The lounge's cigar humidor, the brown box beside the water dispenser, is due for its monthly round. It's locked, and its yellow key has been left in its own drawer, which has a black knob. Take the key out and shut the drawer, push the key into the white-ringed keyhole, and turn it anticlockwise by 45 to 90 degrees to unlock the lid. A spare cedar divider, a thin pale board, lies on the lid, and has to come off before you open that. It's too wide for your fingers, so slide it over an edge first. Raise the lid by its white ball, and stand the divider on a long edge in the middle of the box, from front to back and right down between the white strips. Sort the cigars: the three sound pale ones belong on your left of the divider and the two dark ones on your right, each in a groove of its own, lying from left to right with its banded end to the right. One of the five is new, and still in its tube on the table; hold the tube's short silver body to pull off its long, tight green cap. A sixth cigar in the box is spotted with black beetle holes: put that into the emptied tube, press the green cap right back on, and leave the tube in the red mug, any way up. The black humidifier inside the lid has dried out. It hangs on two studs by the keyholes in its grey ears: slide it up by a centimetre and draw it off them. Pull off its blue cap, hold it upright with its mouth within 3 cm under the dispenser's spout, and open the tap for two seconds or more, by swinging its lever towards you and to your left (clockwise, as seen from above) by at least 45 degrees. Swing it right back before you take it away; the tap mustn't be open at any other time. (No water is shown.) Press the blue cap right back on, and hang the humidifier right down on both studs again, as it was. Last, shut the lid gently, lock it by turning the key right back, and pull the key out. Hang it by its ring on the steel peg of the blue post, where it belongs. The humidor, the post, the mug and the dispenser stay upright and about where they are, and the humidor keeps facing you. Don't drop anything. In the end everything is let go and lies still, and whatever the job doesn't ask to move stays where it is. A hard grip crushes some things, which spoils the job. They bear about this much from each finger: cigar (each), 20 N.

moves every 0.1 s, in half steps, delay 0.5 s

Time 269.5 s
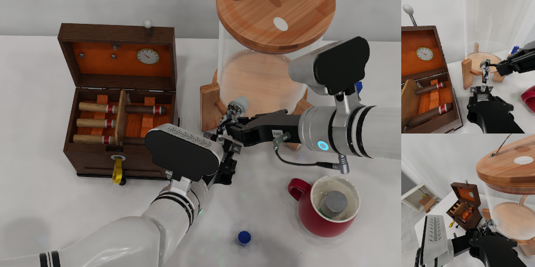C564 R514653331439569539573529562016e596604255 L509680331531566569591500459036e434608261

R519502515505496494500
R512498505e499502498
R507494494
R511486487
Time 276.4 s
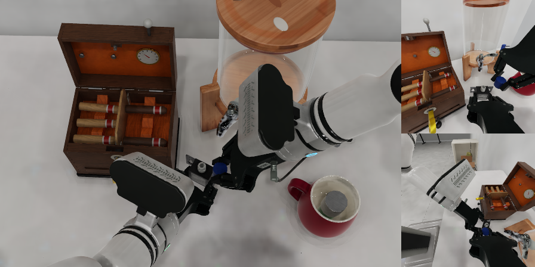C564 R505659316446584503506500600020e586594274 L501675318536565566588500452036e420609252

R495512504
R494512502
R494514502
R495510504500498500490
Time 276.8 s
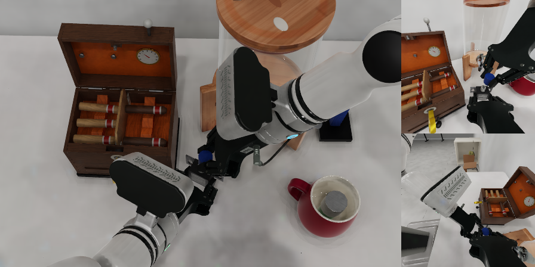C564 R501659318446584502503500600020e582593277 L501675318536565566588499452036e420610251

R497504503
R496500501
R498498499
hold
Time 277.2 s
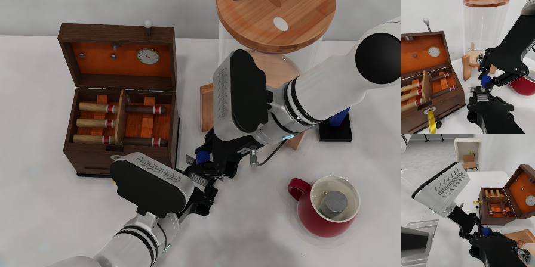C564 R501661319446584502503500600020e580593277 L501675318536565566588500452036e420610251

hold
R500504500
R502510499
R502510499
